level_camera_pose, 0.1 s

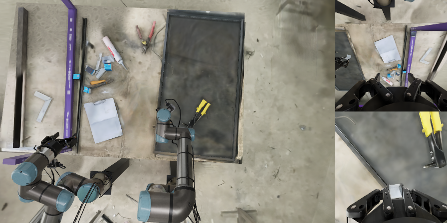R -27 1313 79, -2 100 3, 70 4 -72, 35. L -527 970 -38, 2 88 47, -100 -1 6, 88. Camera 1393, 0 100 9, 100 0 0
R493828270498600503570504428035 L368743241502588547400499506088

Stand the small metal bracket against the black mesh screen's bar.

R488829277500600508542507409000
